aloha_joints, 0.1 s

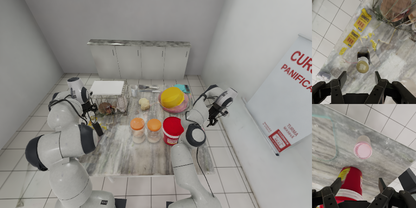R joints -165 -72 93 -66 78 61 10, 612 -460 226, -20 37 -91, -87 -49 -1, 85. L joints 3 13 21 -104 -5 114 -15, 566 478 289, -1 0 -100, 63 -77 -1, 68. Camera -71 -50 1129, 70 1 -72, 5 -100 3
[0.046, 0.220, 0.360, -1.811, -0.082, 1.991, -0.257, 0.78, -2.886, -1.259, 1.629, -1.154, 1.353, 1.056, 0.181, 0.97]

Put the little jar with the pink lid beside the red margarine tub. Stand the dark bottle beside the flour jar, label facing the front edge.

[0.046, 0.227, 0.359, -1.828, -0.092, 2.023, -0.264, 0.78, -2.867, -1.352, 1.667, -1.206, 1.387, 1.139, 0.144, 0.97]
